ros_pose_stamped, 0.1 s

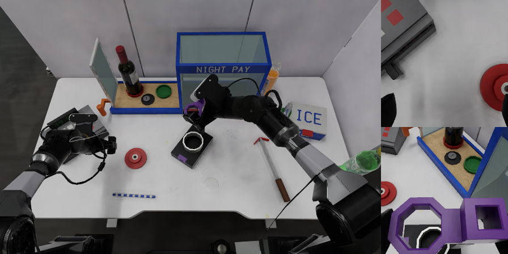R 379 -12 260, 43 63 -65, 83 -56 0, 88. L 308 311 120, 34 0 -94, 1 -100 1, 99. Camera -4 -9 855, 47 2 -88, 2 -100 -1
right_pose: {position: {x: 0.3788, y: -0.0121, z: 0.2600}, orientation: {x: -0.801, y: -0.427, z: -0.371, w: 0.197}}
right_gripper: {position: 0.0878}
left_pose: {position: {x: 0.3080, y: 0.3108, z: 0.1205}, orientation: {x: 0.985, y: 0.007, z: 0.174, w: 0.001}}
left_gripper: {position: 0.0986}

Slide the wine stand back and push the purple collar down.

right_pose: {position: {x: 0.3771, y: -0.0121, z: 0.2394}, orientation: {x: -0.801, y: -0.429, z: -0.365, w: 0.201}}
right_gripper: {position: 0.0809}
left_pose: {position: {x: 0.3081, y: 0.3107, z: 0.1205}, orientation: {x: 0.985, y: 0.008, z: 0.174, w: 0.001}}
left_gripper: {position: 0.0991}
